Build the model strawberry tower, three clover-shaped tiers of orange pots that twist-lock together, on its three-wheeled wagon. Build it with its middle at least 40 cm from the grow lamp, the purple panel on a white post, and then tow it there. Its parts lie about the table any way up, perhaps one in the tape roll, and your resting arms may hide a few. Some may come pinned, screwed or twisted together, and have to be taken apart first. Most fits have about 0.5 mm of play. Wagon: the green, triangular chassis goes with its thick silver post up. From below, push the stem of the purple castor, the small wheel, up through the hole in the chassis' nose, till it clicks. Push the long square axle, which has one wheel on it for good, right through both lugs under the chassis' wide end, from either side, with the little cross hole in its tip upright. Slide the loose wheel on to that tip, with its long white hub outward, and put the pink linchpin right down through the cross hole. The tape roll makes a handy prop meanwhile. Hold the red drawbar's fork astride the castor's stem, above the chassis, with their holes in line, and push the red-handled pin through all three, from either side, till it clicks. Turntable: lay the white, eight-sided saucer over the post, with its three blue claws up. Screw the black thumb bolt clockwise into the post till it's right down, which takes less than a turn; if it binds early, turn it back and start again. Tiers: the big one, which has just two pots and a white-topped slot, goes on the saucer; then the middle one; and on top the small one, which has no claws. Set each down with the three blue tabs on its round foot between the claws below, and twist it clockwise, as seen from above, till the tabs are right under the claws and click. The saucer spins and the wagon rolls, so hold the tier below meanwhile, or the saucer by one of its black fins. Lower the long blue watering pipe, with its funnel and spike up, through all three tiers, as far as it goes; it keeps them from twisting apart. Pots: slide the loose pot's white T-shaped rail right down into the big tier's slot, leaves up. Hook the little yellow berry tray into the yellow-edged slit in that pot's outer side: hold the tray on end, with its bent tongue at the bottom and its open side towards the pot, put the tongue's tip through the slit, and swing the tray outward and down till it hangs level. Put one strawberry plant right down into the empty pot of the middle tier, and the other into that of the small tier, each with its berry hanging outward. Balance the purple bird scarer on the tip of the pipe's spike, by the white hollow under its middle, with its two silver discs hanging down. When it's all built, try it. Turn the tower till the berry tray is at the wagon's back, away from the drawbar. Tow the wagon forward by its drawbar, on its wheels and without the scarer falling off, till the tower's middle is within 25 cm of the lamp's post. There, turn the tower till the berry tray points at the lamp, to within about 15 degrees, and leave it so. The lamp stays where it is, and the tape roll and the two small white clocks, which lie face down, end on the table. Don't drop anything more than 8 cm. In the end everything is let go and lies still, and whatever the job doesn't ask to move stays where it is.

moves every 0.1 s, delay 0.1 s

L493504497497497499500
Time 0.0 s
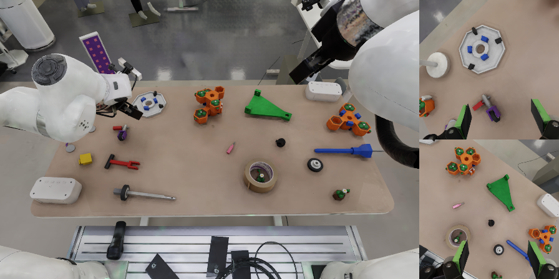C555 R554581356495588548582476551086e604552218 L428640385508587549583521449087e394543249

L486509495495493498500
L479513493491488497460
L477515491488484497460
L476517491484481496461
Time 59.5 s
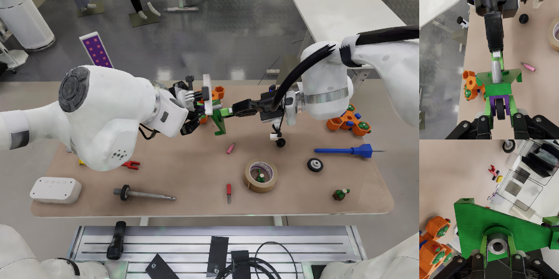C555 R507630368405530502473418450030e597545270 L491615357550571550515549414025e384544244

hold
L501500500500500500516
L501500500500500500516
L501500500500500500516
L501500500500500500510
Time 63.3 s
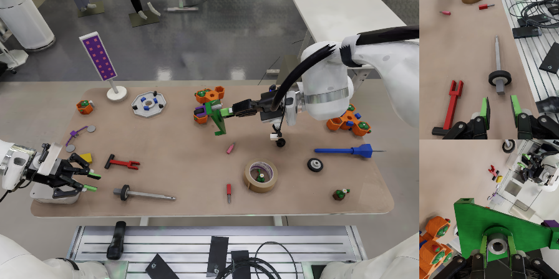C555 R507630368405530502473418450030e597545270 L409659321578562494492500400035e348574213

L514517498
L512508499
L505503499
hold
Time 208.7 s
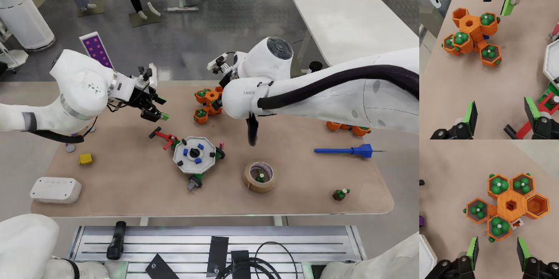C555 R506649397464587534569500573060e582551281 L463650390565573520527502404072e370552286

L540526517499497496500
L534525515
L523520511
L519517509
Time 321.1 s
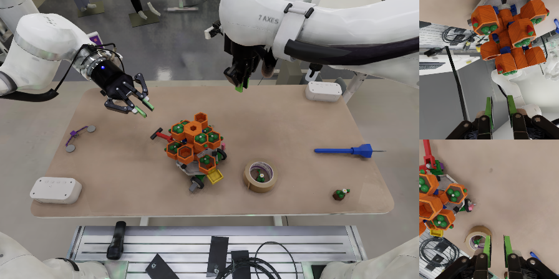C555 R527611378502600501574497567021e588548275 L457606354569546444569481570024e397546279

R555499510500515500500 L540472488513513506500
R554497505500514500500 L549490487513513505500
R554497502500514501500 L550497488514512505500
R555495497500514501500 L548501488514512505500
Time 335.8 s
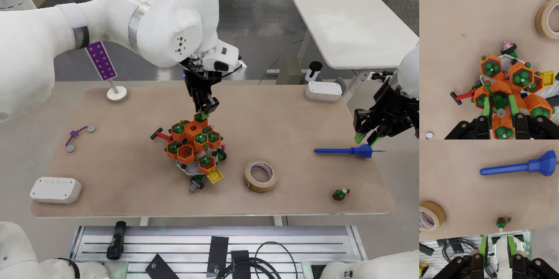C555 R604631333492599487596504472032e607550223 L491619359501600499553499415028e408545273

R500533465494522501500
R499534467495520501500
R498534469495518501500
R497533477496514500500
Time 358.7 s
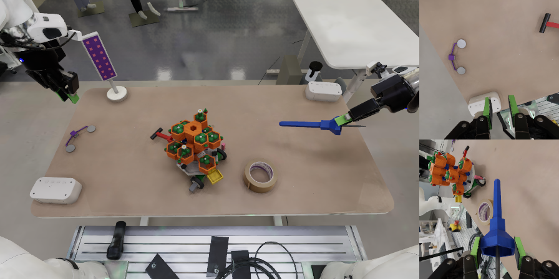C555 R587626354426567495561570537051e616546245 L398609366501600500596499472028e382544247

R455475497485515492490
R455474497485515492490
R456474497486515491490
R456473497485516491490
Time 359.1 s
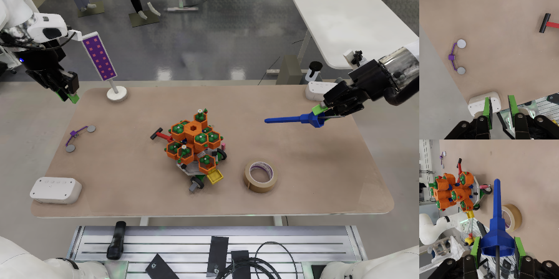C555 R568615353433574495574567506051e613546239 L398609366501600500596499472028e382544247

R456474497485516491490
R457474498485515492490
R457474498485515492490
R457474498484515492490
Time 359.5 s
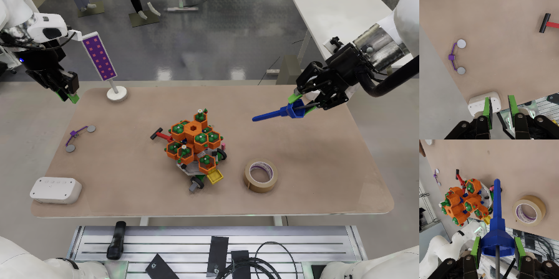C555 R549605352441580493579556475051e608546239 L398609366501600500596499472028e382544247

R455473498485515492490
R455473498485515492490
R454473499485514492490
R454473498485514492490
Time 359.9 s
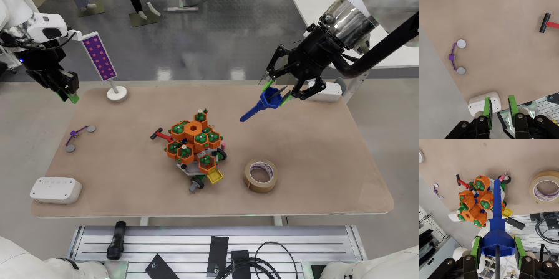C555 R530594351448584487575539447051e603544246 L398609366501600500596499472028e382544247

R454471499486513492490
R453470498487513492490
R452470498487513493490
R451471499487512493490
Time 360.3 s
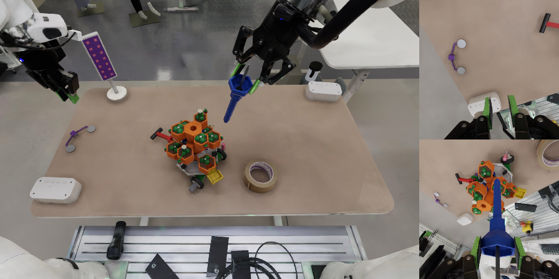C555 R510582350453586480565519427051e596544259 L398609366501600500596499472028e382544247

R452472499489510494490
R452472499490509494490
R459485499492508495490
R465495499494506496490
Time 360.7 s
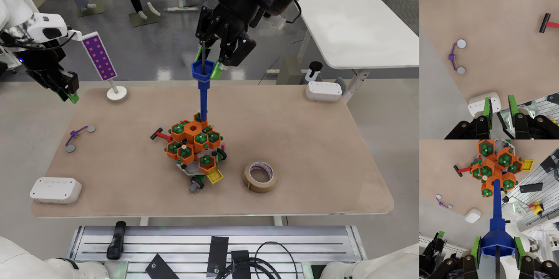C555 R491572349457586474555503417051e588547272 L398609366501600500596499472028e382544247

R480510500496504498490
R490516499498502499490
R499512500
R500504500
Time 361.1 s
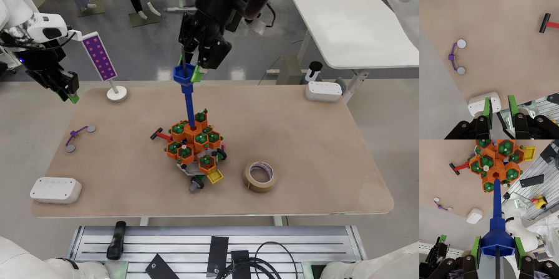C555 R485577350457586473552499415051e585549277 L398609366501600500596499472028e382544247

R501498499
hold
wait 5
R500502499501501500490
R500504499502501499490
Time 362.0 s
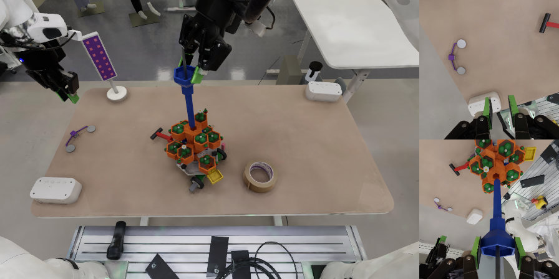C555 R486577350457586473552499415051e585548276 L398609366501600500596499472028e382544247

R500506500
R500507501
R500505502
R500502501
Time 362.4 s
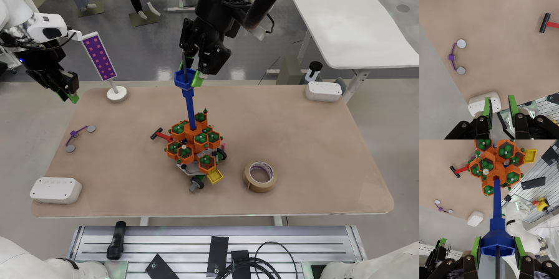C555 R486579349458587474551499414051e586548275 L398609366501600500596499472028e382544247

hold
hold
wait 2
R500503500501501500490
R500505500
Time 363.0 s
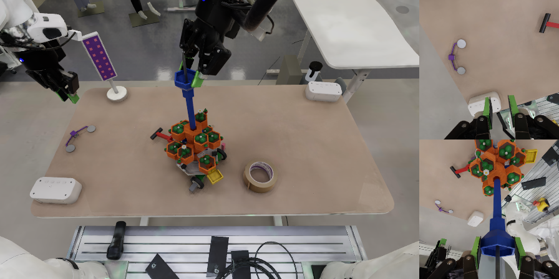C555 R486579350458587475551500414051e586548275 L398609366501600500596499472028e382544247

R501507500
R501507500
R500505501
R500504499
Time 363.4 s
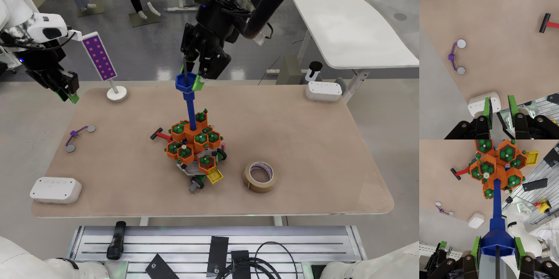C555 R486582350458587475551500414051e586547274 L398609366501600500596499472028e382544247

R500504499
R500504500
hold
hold
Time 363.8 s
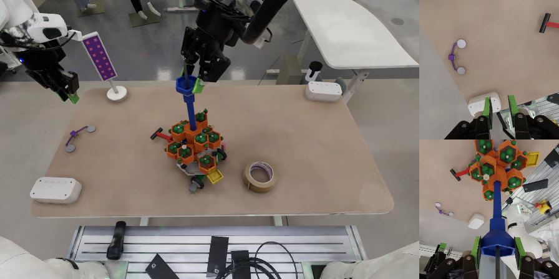C555 R486584350458587476551500414051e587547273 L398609366501600500596499472028e382544247

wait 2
R500502500
R500506500
R500512500
R500515499
R501516499
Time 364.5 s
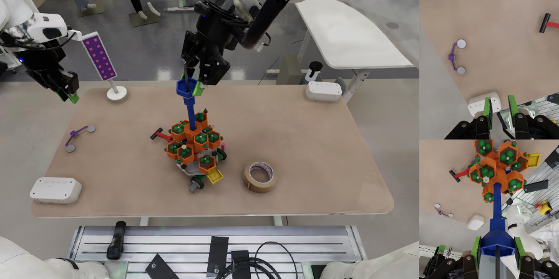C555 R486588350458587475551500414051e587547273 L398609366501600500596499472028e382544247

R501514499
R500510500
R500508500
R500507499
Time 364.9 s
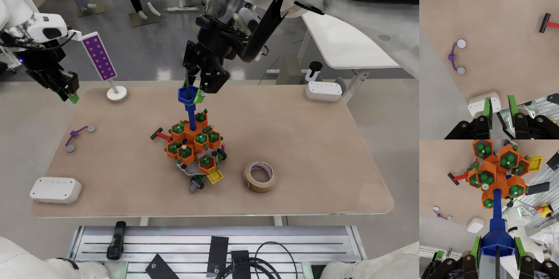C555 R486592350458587475551500414051e587547272 L398609366501600500596499472028e382544247

R500508499
R500505499
R500505500
R500506500
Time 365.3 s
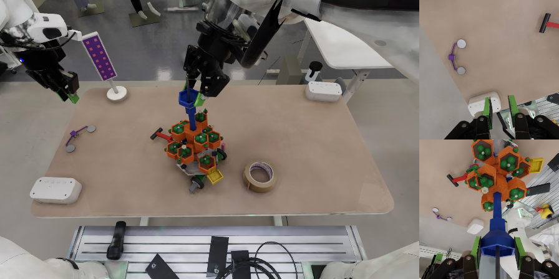C555 R486594350458587475551500414051e587547271 L398609366501600500596499472028e382544247

R500505499
R500502499
hold
hold
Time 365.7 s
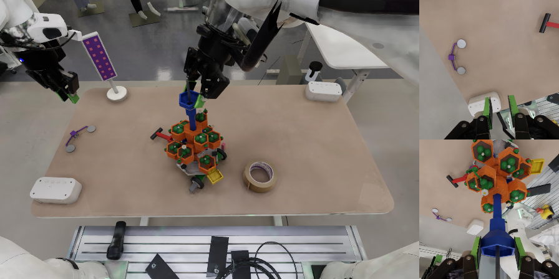C555 R486596350458587476551500414051e587547271 L398609366501600500596499472028e382544247

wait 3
R500504500
R500508500
R500513500
R500515499
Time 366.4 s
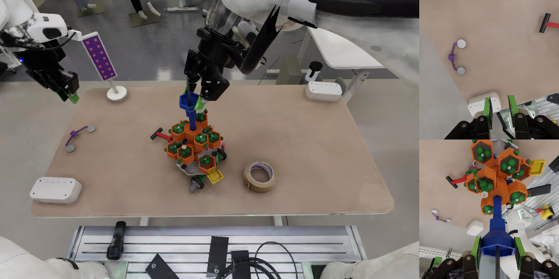C555 R486599350458587475551500414051e588547271 L398609366501600500596499472028e382544247

R500517499501499500490
R500518499
R500517500
R500514500
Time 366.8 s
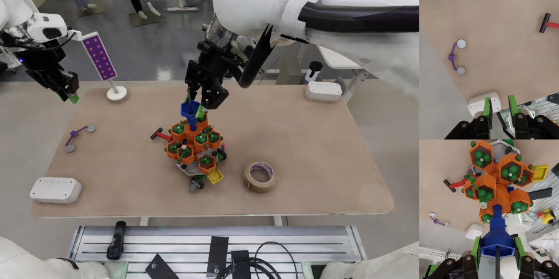C555 R486606349458587476551501414051e588546271 L398609366501600500596499472028e382544247

R500509500
R500507500
R500507500
R500508500
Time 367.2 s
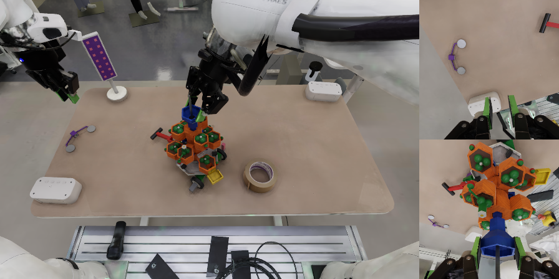C555 R486609349458587476551501414051e588546270 L398609366501600500596499472028e382544247

R500506500
R500505500
R500506500
R500506500
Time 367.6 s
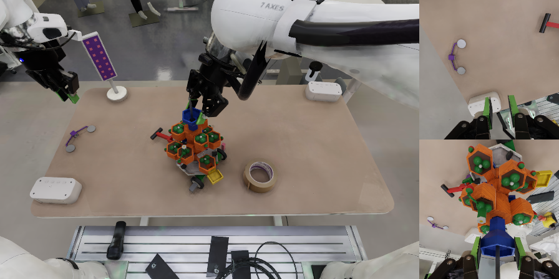C555 R486612349458587476551501414051e588546270 L398609366501600500596499472028e382544247

R500503500
hold
hold
hold
R500501500500500500516
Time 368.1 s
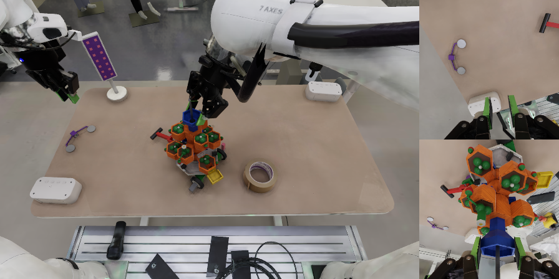C555 R486612349458587476551501414051e588546270 L398609366501600500596499472028e382544247

R500501500500500500516
R500501500500500500516
R500499501501500500510
R500498500
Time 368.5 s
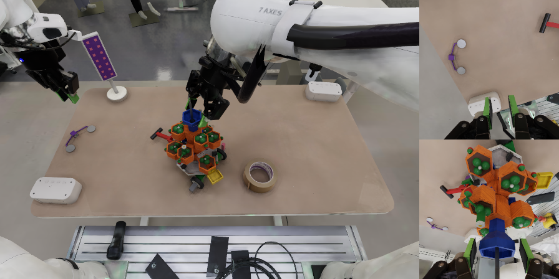C555 R486613349458587476551501414067e588546270 L398609366501600500596499472028e382544247

R500499500
hold
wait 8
L493507503500505500500
L487514506500509500500
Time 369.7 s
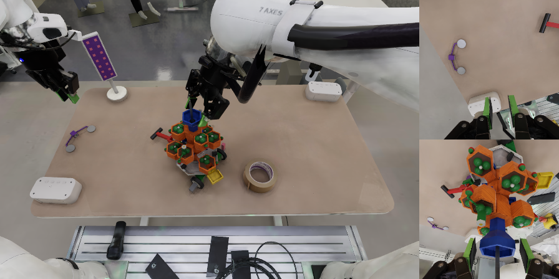C555 R486612349458588476551501414067e588546270 L398609366501600500595499469028e382544248

L478523510500516500505
L476526511500521501505
L475526512499525500500
L475526512499527500500
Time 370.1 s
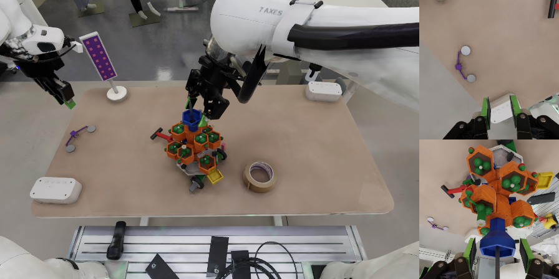C555 R486612349458588476551501414067e588546270 L388619370500600499582499443033e381544252

L476525512499528500500
L477524511500528499500
L478523511499529498500
L477523511499529498500
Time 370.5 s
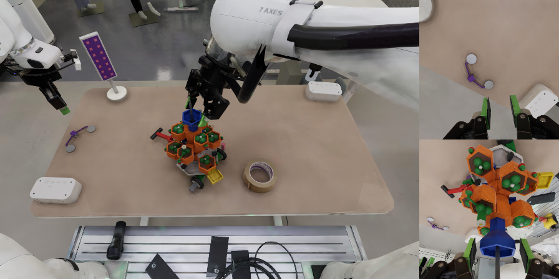C555 R486612349458588476551501414067e588546270 L379629374501600497551497414033e381544258

L479523512499529498500
L480522512500529497500
L478523511500528496500
L477523511500528496500
